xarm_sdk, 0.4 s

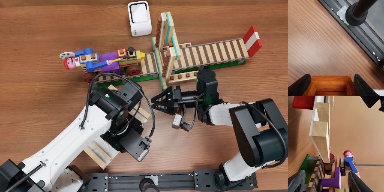R 251 -16 136, -4 99 -9, 12 10 99, 45. L 117 63 159, -32 -27 -91, -73 68 6, 46. Camera 22 33 910, 31 -2 -95, -3 -100 1
right.set_servo_cartesian([251.3, -15.5, 136.5, 95.3, -7.3, -178.4])
right.set_gripper_position(367)
left.set_servo_cartesian([116.9, 62.5, 158.5, 176.2, -24.4, -131.3])
left.set_gripper_position(376)

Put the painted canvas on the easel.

right.set_servo_cartesian([248.6, -15.4, 134.0, 95.5, -8.0, -178.4])
right.set_gripper_position(355)
left.set_servo_cartesian([116.7, 62.5, 162.0, 177.1, -24.5, -131.6])
left.set_gripper_position(5)
